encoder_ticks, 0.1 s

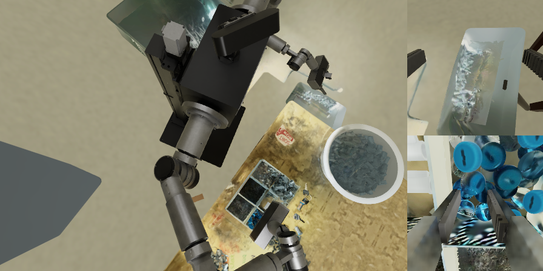R joints 31 54 -51 -93 117 61 52, 438 -408 28, 0 0 -100, -23 -97 0, 25. L joints -80 -87 103 -102 17 45 -21, 603 406 -185, 76 4 -65, 3 -100 -2, 92. Torso joints 621. Base. Head -40 52. Camera 154 -343 972, -7 17 -98, 92 40 0
2400,2667,1473,992,3377,2738,2639,25,1136,1053,3222,892,2243,2557,1805,92,621,0,0,2048,1593,2635

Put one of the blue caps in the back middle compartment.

2393,2671,1478,1012,3380,2743,2628,25,1136,1053,3222,892,2243,2557,1805,92,621,0,0,2048,1594,2634
